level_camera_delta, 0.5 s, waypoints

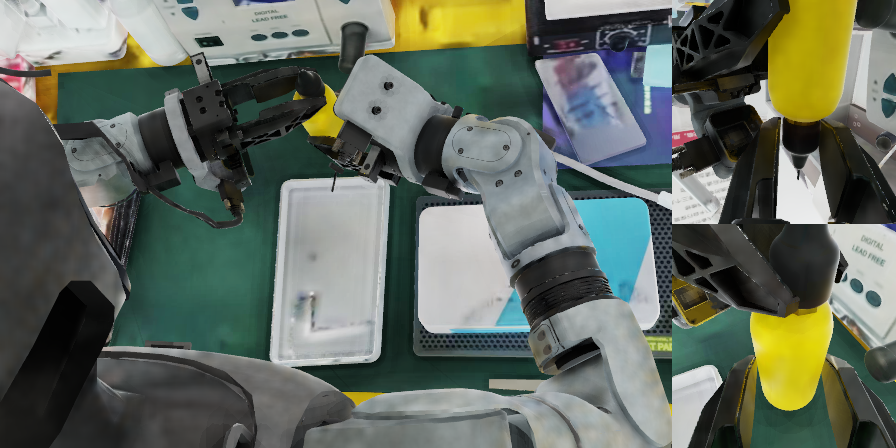R -160 648 304, -85 32 43, 45 1 89, 34. L -165 592 307, 93 14 34, -34 0 94, 20. Camera 698, -22 93 30, 97 23 0

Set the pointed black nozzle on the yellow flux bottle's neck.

R500500500500500500466 L500501500499500500520
